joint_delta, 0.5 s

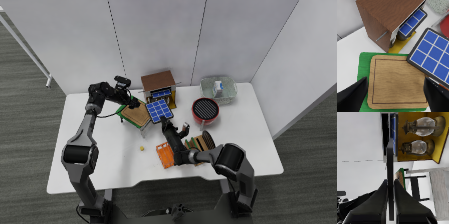R joints 57 114 -51 45 -59 67, 371 15 175, 94 32 -11, -11 -3 -99, 7. L joints -5 108 -101 -23 64 33, 450 166 230, 32 -41 -86, -59 -79 15, 80. Camera -97 25 1035, 51 -4 -86, -6 -100 0

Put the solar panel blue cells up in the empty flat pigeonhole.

R508519412673476377493
